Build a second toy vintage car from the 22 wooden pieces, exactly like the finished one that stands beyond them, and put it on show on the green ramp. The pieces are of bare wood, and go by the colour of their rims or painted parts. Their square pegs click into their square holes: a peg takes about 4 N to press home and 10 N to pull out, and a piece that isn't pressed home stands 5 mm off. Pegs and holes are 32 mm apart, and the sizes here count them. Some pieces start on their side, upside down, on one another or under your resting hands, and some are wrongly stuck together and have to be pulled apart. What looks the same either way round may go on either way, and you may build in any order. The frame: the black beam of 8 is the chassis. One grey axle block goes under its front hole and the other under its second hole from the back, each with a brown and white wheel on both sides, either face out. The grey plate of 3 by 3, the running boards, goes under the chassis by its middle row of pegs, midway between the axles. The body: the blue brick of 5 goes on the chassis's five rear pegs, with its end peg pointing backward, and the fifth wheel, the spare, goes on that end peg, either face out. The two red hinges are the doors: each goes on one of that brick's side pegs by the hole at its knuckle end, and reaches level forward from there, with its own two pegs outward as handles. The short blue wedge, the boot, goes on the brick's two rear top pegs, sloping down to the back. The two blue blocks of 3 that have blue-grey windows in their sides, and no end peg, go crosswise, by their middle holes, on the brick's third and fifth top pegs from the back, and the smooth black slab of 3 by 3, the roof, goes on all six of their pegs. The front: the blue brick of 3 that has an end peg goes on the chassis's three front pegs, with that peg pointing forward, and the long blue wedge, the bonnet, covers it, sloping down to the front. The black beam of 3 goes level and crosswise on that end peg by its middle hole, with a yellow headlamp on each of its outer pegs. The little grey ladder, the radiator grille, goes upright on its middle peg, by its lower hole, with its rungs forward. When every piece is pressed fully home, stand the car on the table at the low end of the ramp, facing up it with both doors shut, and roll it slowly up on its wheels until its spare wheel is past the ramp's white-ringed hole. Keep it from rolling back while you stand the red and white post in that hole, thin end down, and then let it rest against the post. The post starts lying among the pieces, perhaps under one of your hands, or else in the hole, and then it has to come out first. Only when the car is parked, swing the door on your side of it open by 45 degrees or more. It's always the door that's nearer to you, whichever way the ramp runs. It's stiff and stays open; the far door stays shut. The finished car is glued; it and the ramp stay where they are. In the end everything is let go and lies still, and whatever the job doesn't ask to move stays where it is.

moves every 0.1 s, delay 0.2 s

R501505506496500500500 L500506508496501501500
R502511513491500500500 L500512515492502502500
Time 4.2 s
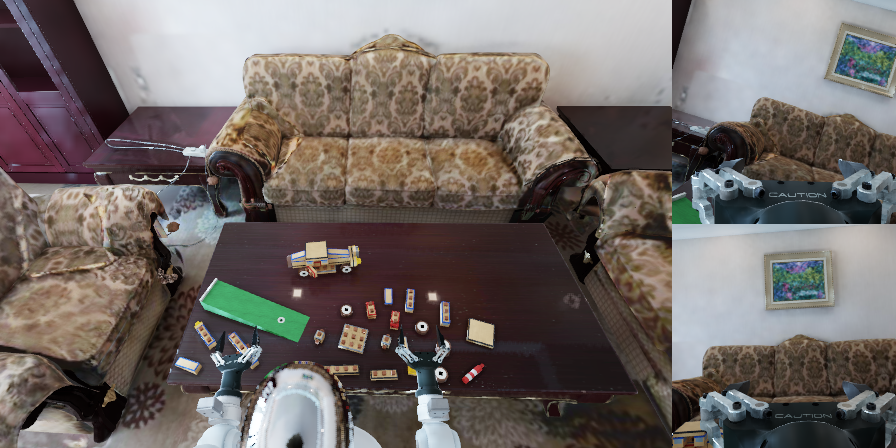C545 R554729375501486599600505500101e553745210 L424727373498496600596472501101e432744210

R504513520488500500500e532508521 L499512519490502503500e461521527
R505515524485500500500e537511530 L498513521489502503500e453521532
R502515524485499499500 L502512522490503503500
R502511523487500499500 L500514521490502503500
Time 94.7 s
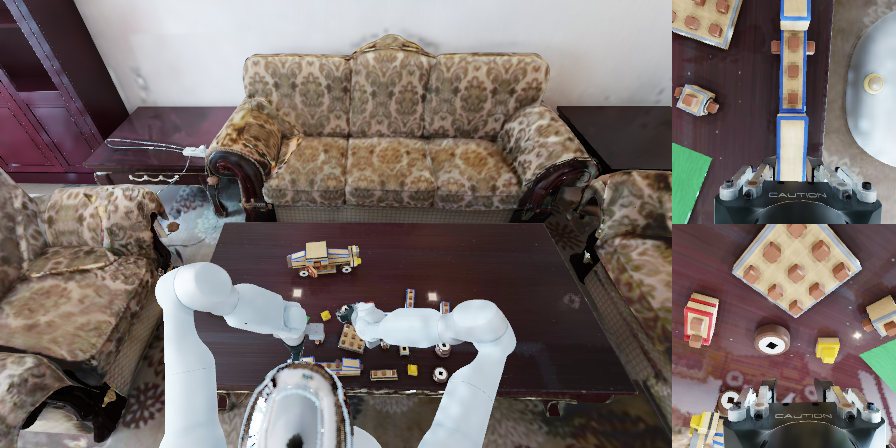C545 R498794425469572562411500455043e582684343 L460799373499600499501499400031e419647351

L500502499
L500502499
L500502499
L500502499
L500502499
L500502499
L500502499
L500502499
L500501500
L500500500
L500498500
L500496499
L500497499
L501498498
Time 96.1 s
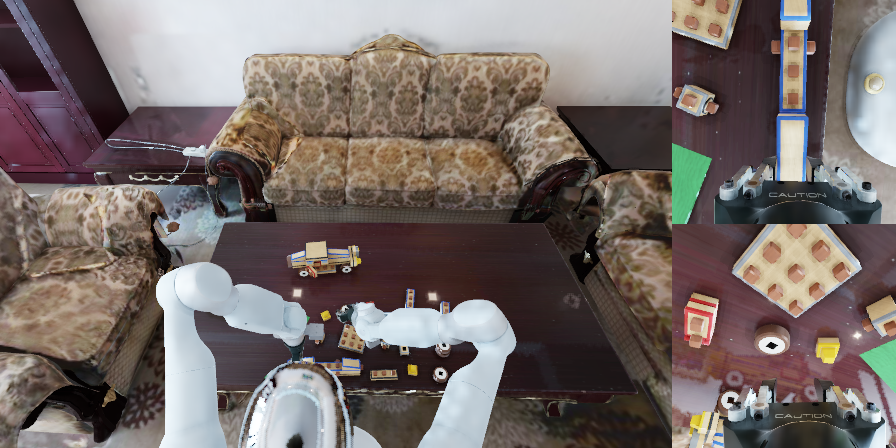C545 R498794425469572562411500455043e582684343 L460799373499600499501499400031e419647351

L501499498
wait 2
L500500498501500499490
L500501497501501498490
L500502497
L500502500
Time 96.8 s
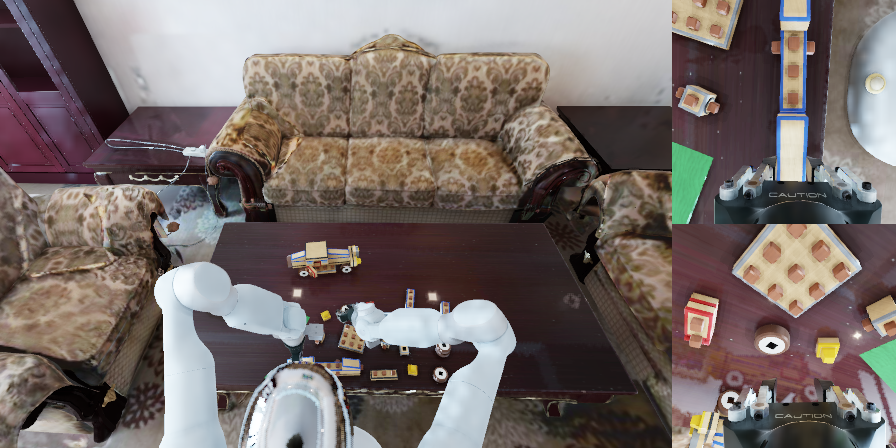C545 R498794425469572562411500455043e582684343 L460798373500600500501500400031e419646351

L500503500
L500503500
L500503501
L500504501
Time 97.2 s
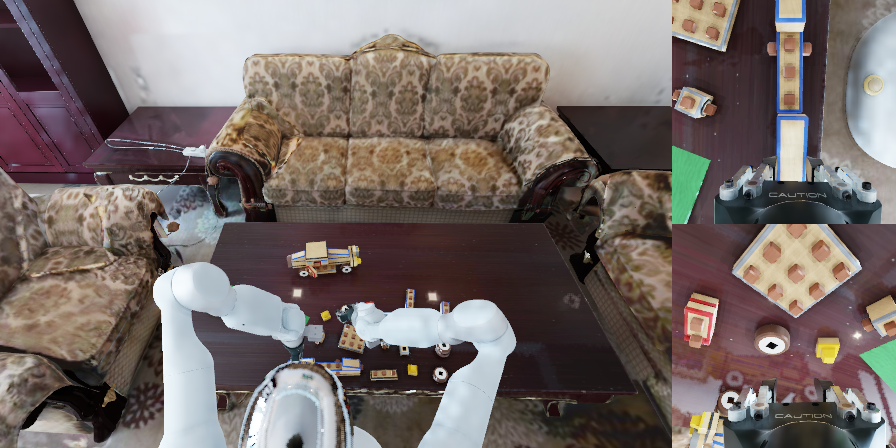C545 R498794425469572562411500455043e582684343 L461799372501600500500500400031e418646351

L500503501
L500503500
L500502500
hold
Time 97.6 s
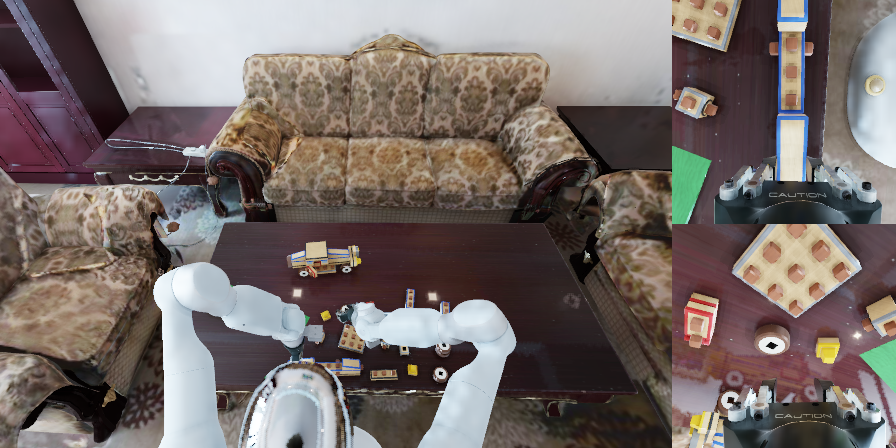C545 R498794425469572562411500455043e582684343 L461799373501600500500500400031e418647351

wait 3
L499503499
L499505498
L499505497
L499505497499499501490
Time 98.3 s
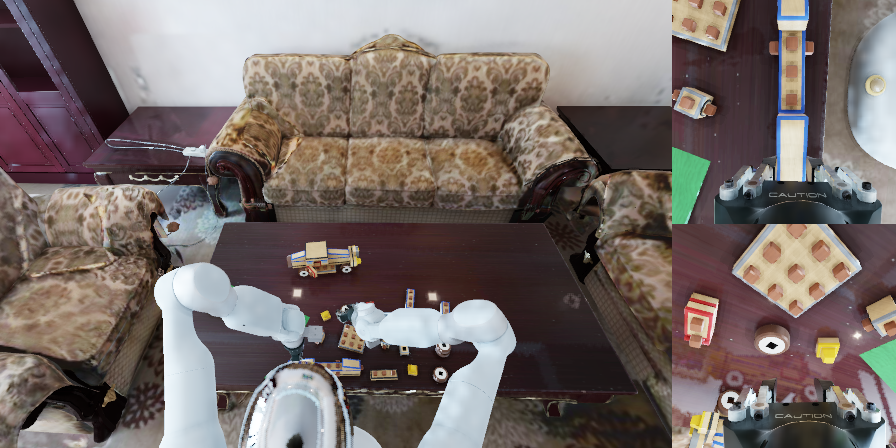C545 R498794425469572562411500455043e582684343 L461800373501600500500500400031e418648351

L498506497
L498507497
L499505497
L499503497
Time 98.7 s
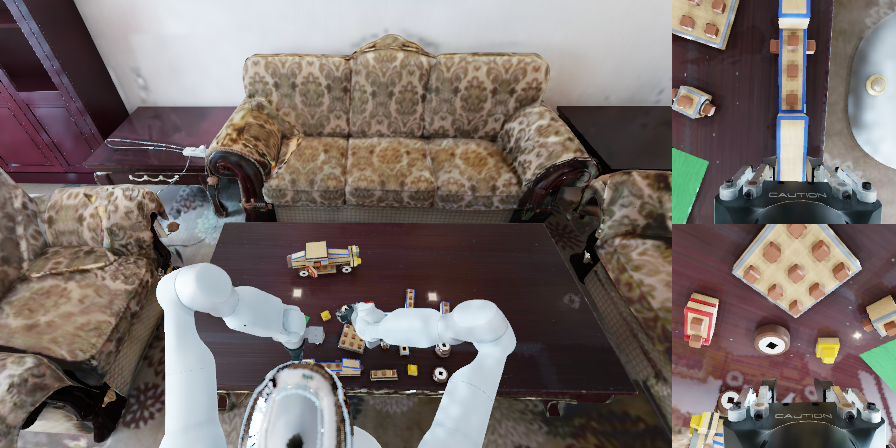C545 R498794425469572562411500455043e582684343 L461801373501600500501500400031e418649352

L498503497
L498503497
L499503497
L499503497
L498503497
L498503497
L499502498
L500501500
L500501500500500500514
L500502499500500500513
L500501499500500500511
